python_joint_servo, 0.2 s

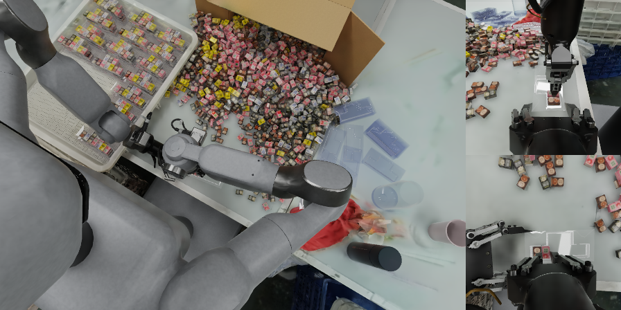R joints 7 67 -77 118 150 1 78, 232 4 17, 0 0 -100, 16 -99 0, 15. L joints 151 48 -49 -117 -52 -20 -15, 239 35 9, 12 -76 -64, -99 -15 -1, 66. Camera 142 -197 1007, 20 12 -97, 51 -86 0
right.servo_j([0.126, 1.166, -1.347, 2.057, 2.612, 0.025, 1.360])
right.gripper.move(0.015)
left.servo_j([2.641, 0.845, -0.856, -2.039, -0.904, -0.355, -0.256])
left.gripper.move(0.066)

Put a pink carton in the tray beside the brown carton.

right.servo_j([0.134, 1.169, -1.354, 2.057, 2.617, 0.028, 1.354])
right.gripper.move(0.011)
left.gripper.move(0.061)
